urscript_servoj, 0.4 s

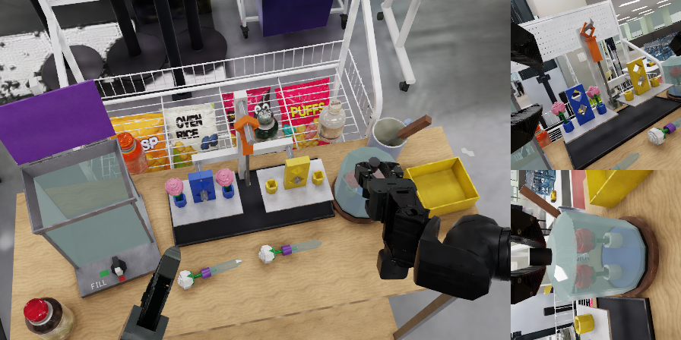R joints -101 -54 127 -115 63 13 58, 594 -235 216, 80 -12 -58, 15 99 0, 21. L joints -8 80 -52 -151 -60 44 -20, 446 168 287, 90 -35 -26, -10 41 -91, 48. Camera 152 77 1088, 47 -8 -88, -17 -99 0
servoj([-1.7581, -0.9476, 2.2235, -2.0139, 1.0943, 0.2195, 1.0064]) # right
rq_move(197) # right
servoj([-0.1390, 1.3985, -0.9068, -2.6290, -1.0552, 0.7623, -0.3432]) # left
rq_move(126) # left

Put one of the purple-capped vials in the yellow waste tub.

servoj([-1.7581, -0.9472, 2.2288, -2.0141, 1.0960, 0.2157, 1.0071]) # right
rq_move(114) # right
